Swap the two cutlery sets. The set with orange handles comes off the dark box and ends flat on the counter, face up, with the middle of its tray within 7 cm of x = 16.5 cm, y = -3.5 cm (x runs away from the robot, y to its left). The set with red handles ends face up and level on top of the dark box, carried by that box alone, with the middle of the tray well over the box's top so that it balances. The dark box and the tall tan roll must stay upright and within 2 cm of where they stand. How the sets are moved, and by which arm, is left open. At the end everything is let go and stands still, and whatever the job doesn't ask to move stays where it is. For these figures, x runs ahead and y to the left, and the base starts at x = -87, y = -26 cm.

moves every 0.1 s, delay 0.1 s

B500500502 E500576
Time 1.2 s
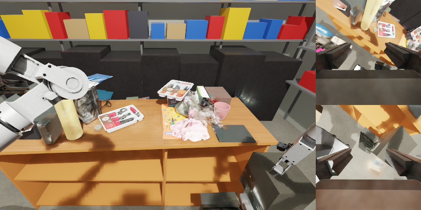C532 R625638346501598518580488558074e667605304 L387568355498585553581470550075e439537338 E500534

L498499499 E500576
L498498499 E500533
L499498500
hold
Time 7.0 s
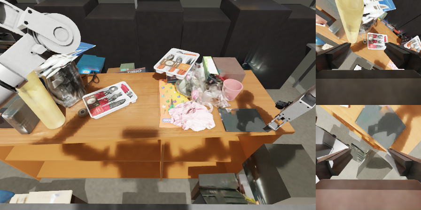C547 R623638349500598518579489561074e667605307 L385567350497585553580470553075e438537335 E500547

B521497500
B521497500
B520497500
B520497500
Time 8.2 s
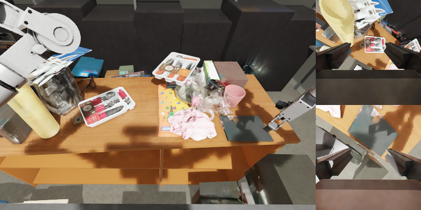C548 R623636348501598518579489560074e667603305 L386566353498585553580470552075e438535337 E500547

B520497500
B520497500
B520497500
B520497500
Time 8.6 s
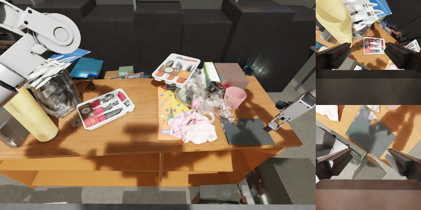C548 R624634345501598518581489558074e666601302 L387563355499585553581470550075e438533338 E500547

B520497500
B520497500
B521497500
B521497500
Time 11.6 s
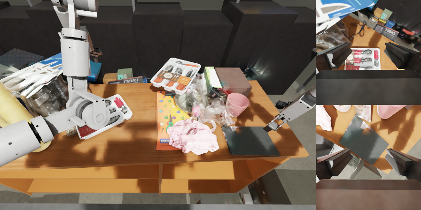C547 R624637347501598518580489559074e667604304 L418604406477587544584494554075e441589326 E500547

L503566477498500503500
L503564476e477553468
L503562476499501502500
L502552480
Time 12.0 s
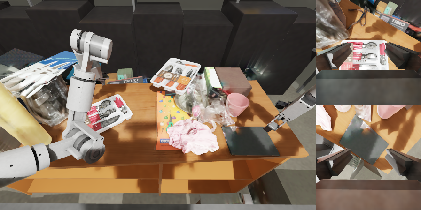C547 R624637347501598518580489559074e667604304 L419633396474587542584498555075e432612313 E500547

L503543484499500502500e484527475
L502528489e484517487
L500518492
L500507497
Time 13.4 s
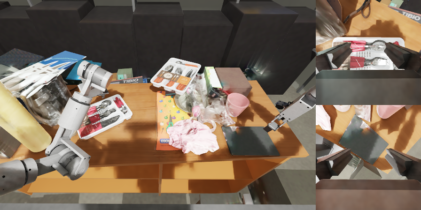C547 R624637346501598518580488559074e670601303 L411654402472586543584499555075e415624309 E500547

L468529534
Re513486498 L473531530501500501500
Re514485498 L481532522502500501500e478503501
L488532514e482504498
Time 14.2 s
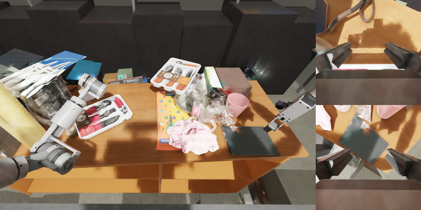C547 R624637346501598518580488559074e672598303 L396675419470584546584500555075e401625311 E500547

Re509490499 L509500489500502500500
L513501486499503500500e496505492
L520501486497506499500e495503495
L524501487495510498500
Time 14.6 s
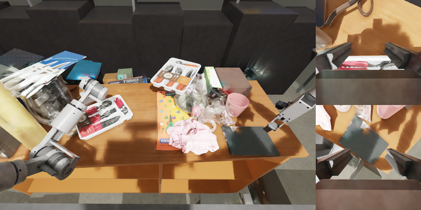C547 R624637347501598518580488559074e674596303 L401675414473585546586500551075e401628308 E500547

L531501483495514498500
L537501479496517498500
L537502475497518498500
Re505493500 L535502473499517499500
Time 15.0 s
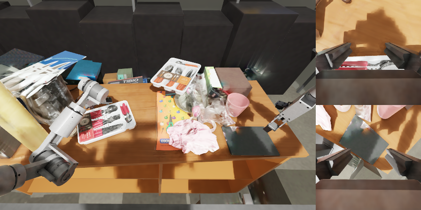C547 R624637346501598518580488559074e675596303 L416675406486588546596500529075e400630303 E500547

Re505493500 L533502471500517500500
L532502469499518500500e486510482
L529503466499518500500e482509483
L526502465500518501500
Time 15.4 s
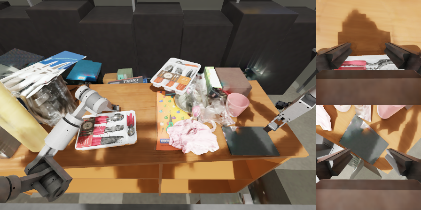C547 R624637346501598518580488559074e676595302 L429674394499587549600499504075e398634295 E500547

L521503462499516500500
L518503460499514500500
L508502461499508500500
L501502461e486507477
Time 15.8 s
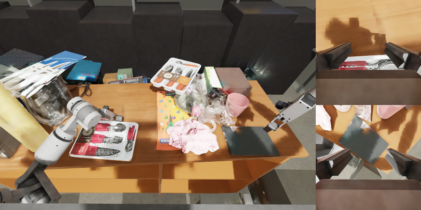C547 R624637346501598518580488559074e676594302 L437675379508587548599499485075e393638286 E500547

L498502467e485505480
L497502472
L498502481
L499502488
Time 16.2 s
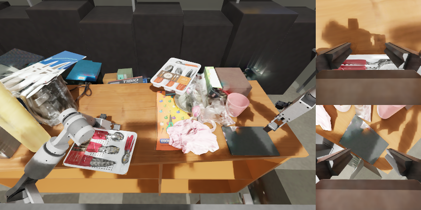C547 R624637346501598518580488559074e676594302 L436675368508587548599499484075e389640279 E500547

L500487496502502501500
L500472502504503502500e495496514
L504469502508507510500e499494520
L509469502511511518500
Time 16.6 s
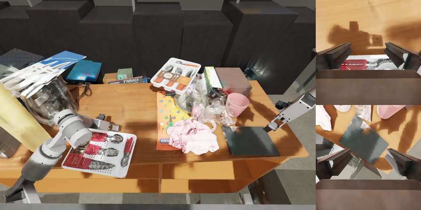C547 R624637346501598518580488559074e676594302 L436667367505585552597507479075e390639281 E500547

Re503495500 L510478500512513524500
Re503495500 L509485500513514527500
R493497506502498499500 L511488499514514528500
R485495511504497497500 L511488499514514529500
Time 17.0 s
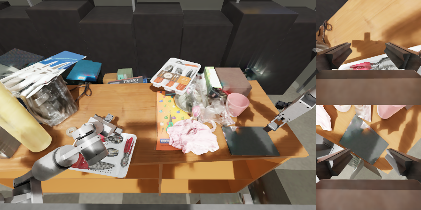C547 R623637347501598519580488559074e675594304 L441660366490575566584542466075e392637287 E500547

R468491523509494495500 L511488497514513529500
R455488533512492493500 L511488497514513528500
R447485537514491492500 L509490495513514528500
R445483539515490491500 L507491494513514529500
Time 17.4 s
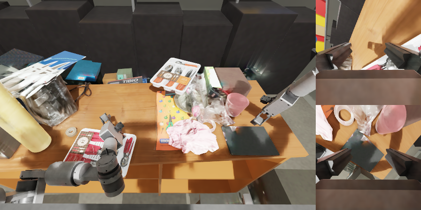C547 R610633357507595532573473563074e661595318 L445656365478552583550579464075e394635291 E500547

R445483539514489491500 L506491477511514522500
R445484539514489492500 L506491460508514515500
R444485538515490492500 L501497444505514509500e479510472
R443486537515490491500e445500518 L495500437503513506500e474511465
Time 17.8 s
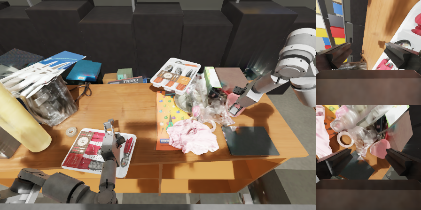C547 R587627373513584552558451565074e637594333 L448652353484532593518594471075e391636289 E500547

R442490531516489490500e445507510 L493502434502513506500
R441495524517489490500 L493501434502513505500
R442499517519487488500 L493504434502513505500
R443501513521485487500e462516494 L494506434502513506500
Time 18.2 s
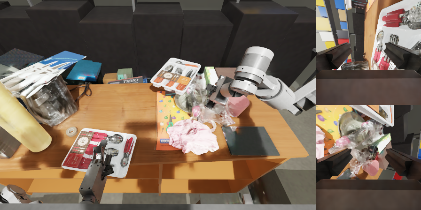C547 R560624386514564576536425556074e614596338 L445652322503527596503596473075e380639274 E500547

R443505507521485487500e465524487 L495515438502510504500e480503459
R443510503520486487500 L495523442501506501500e483502456
R447509502518486488500 L495523451501504500500
R453507502517488489500e481521484 L497521461501504500500
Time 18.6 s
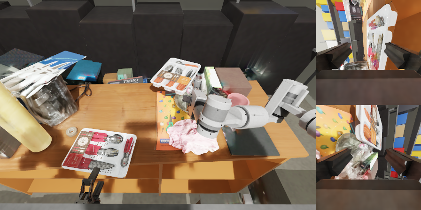C547 R536627388506537593510407536074e601603334 L443660298512525596497597475075e374640260 E500547

R469504502512492493500e490524481 L498514475
R482506499506495496500 L499508485
R492502501503497498500 L500504493
R497501501e502504497 L500501498
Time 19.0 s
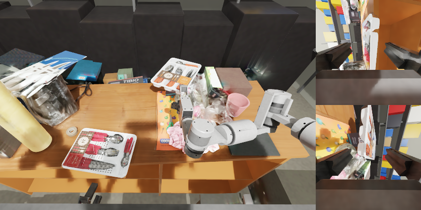C547 R528627389501526597502403525074e597608330 L442664291514524596496597476075e373640254 E500547

Re502504497
R501502501
hold
hold
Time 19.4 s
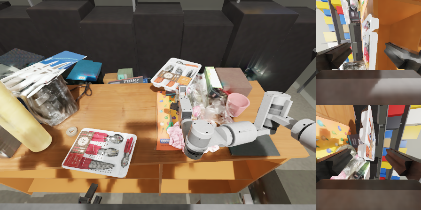C547 R527627389500525597501403525074e597609329 L442664291514524596496597476075e373640254 E500547

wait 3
R501505506504500500500 L500505506504501499500
R501511511509500500500 L501509513508501499500
R503518519514500499500e512534470 L502514522513501499500
R503523526518500499500e514546455 L502518528517502498500
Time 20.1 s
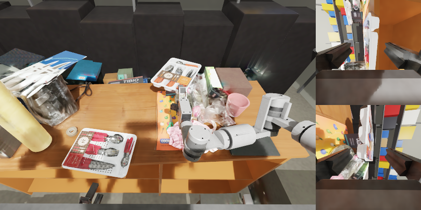C547 R527630393500515599501401515074e599612326 L442667294515516597498599484075e373640256 E500547

R504521525512500499500 L503515530513502499500
R502514524505500499500 L504510529507501500500
R500505526e500507492 L504505526503500500500
R500502525e500508489 L504502524
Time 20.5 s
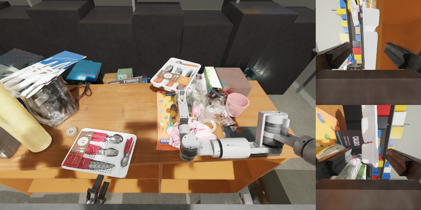C547 R528637406500500600500400500074e602623316 L444673307517500598499600500075e376641262 E500547

R501503517 L503500518
R501502511 L502500512
R500500505500500499460e500505493 L501500505500500500460
R500499502500500500460e500506492 L500500502500500499460
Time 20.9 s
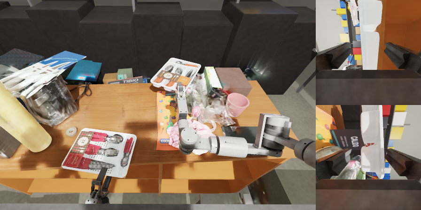C547 R529637411500500600500400500070e602624314 L445673312517500598500600500070e376640265 E500547

R500501499500500500460 L499500500500500500460
R500501500500500500460 L500500500500500500460
R500500500500500500464 L500500500500500500464
R500500500500500500464 L500499500500500500463
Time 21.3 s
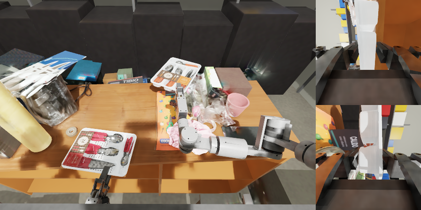C547 R528637411500500600499400500036e602625313 L445673312518501598500600499037e376640265 E500547

R501500500500500500464 L500499500500500500463
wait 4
R500495500 L500495500
R500489500 L500489500
R496477499e500505492 L500477501
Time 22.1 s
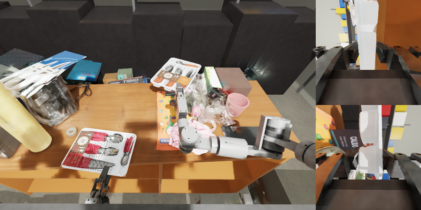C547 R528637410500502600500400502037e602626312 L445671312517501598500600499037e375640266 E500547

R493467499501499500490e498506491 L499467501
R469479494501489501490 L496458502501497500490
R444494488500479501490 L493452504501495500490
R436502486500477500490 L489447506500492499490
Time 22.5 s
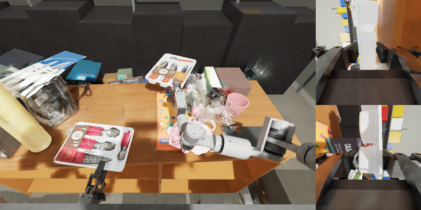C547 R519629409489501599500400501036e603626311 L444657313515501599499600499037e374639269 E500547

R436502486501478500490e503504495 L486444508500490499490
R437506483500477500490e502507491 L486443508500490499490e508502495
R440511479499477500490 L486443508500490499490e510503490
R446519471496480499490 L486450507500491499490
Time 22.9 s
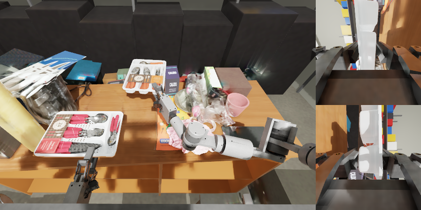C547 R488633400452502588500400502036e605627311 L438630317499501600499600499037e378640270 E500547

R453525466494482498490e498504494 L489456506500492499490
R456529462493483498490e498508489 L493469504500494499490e510503487
R458531460492483499490 L496481502500497499490e501502482
R462527463493485499490 L498492500
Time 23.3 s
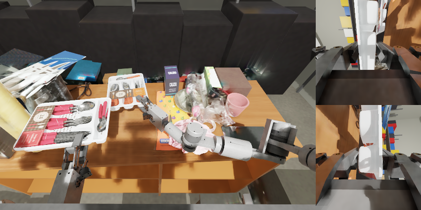C547 R470646385432512572496401513037e604628310 L434617319490501599500600499037e382641267 E500547

R467523468494487499490e493502497 L500497500
R477515478496491499490e494505492
R486509486497494500490 Le495500490
R494503495 Le495500490
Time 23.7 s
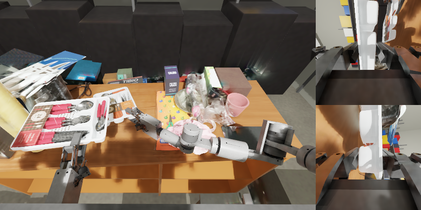C547 R460653375423517561493402519036e602628309 L434616319490501600501600499037e382641264 E500547

R498500499
hold
hold
hold
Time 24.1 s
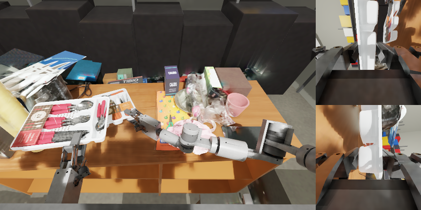C547 R459653375422518560493402519036e602628309 L434616319490501600500600499037e381641263 E500547

hold
hold
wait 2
R500504500
R500508500
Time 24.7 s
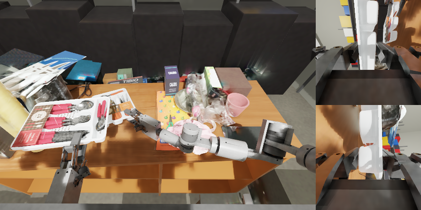C547 R459653375422517560492402518036e602628308 L434616319490501600500600499037e381641262 E500547

R499513499
R499516499501500499490e494512479
R500513499e495512480
R500509499 Le496500493
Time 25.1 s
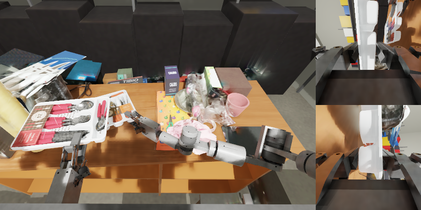C547 R459659375422517561492402518036e600631304 L434616319490501600500600499037e381641262 E500547

R498508502498500499519 Le496500492
R497508504496500499519
R493506507490500496538
R491506509484500493526
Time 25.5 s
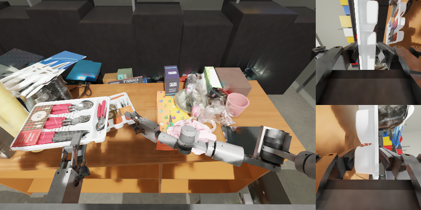C547 R457661376422522559490403523054e599629306 L434616319490501599501600499037e380641261 E500547

R494505508483500492515e491466542
R498509504483500492500e492474527
R500511499483501494500 Le496500492
R501509498485501494500 Le496500491
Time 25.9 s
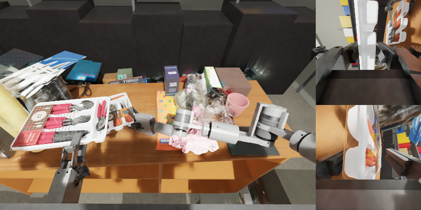C547 R455666377427546550479415548074e595616323 L434616319490501600501600499037e380641260 E500547

R502507495487500495500
R504505493489500495500e497495503
R506503489491500496500e500507494
R507503484491501498500
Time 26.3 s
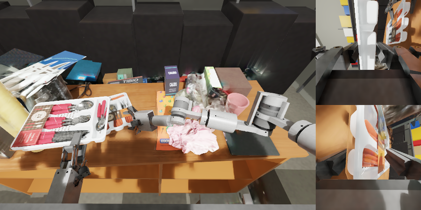C547 R457667375430558542473424559074e593611327 L434616319490501599501600499037e379641259 E500547

R509500480495500498500 L504500505
R510495478497500498500e507517486 L509501510500501500490
R517481468501500500500e517527476 L520501522500503500490e504500510
R525472458504501502500 L529501532500505500490e506500517
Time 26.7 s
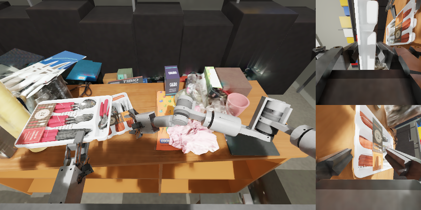C547 R461663364431561539472428563074e599616323 L438617323492501600500600499037e381641262 E500547

R542475473509498501500 L537501541501507500490
R556481491513496499500 L542501546501507499490
R564486501513497498500e564504489 L544500548500507499490
R563486502513497499500e566500486 L543500548500507500490
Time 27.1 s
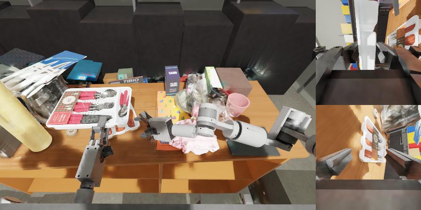C547 R481652356428553545470418549074e619620317 L455618342502501600501600499037e385640274 E500547

R564488504513497499500 L542500548500507500490
R563487504513496498500 L542501548500507500490
R557489503511497498500 L541502549501508500490
R551491503510497499500e556485478 L540502550501508500490
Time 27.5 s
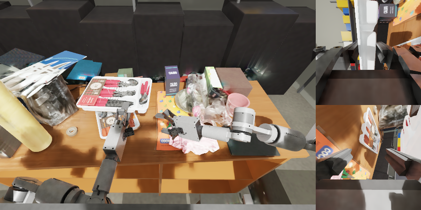C547 R503647357427546550468411533074e642617313 L471619359512501599501600499037e390637287 E500547

R535494502507498499500e538491480 L538503551500508500490
R523497501503500499500 L539503551500508500490e507486529
R510499500 L538503551500508500490e508485528
R504502500 L537504551500508500490
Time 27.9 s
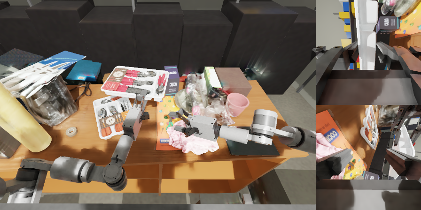C547 R516644358426542553466409524074e656613307 L488621380524501597500600499037e393631300 E500547

R501502499 L536504552501508500490
Re500506492 L536504552501508500490
Re500507491 L536504552500508500490
R500502499 L537504551500508500490
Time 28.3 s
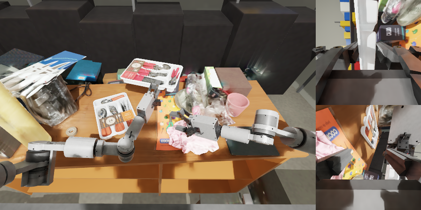C547 R517644358426542553465409524074e657614305 L506625405537501593501600499037e399622314 E500547

L532505545501509500490
L530505538501511500490
L525507532500512501490
Re500507490 L522507527500512501490
